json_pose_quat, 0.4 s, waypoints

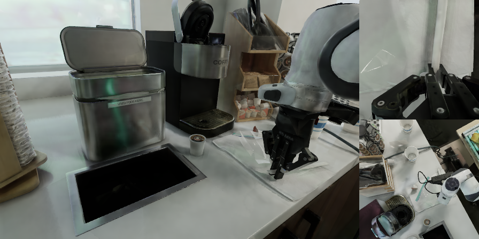R 422 76 24, 2 7 -100, -97 25 0, 13. Camera 252 482 318, 75 -52 -41, -56 -83 4
{"arm": {"position": [0.422, 0.076, 0.024], "rotation": [0.030, -0.612, 0.790, 0.022], "gripper": 0.013}}

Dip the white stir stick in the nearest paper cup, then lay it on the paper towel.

{"arm": {"position": [0.425, 0.075, 0.019], "rotation": [0.026, -0.612, 0.790, 0.019], "gripper": 0.000}}
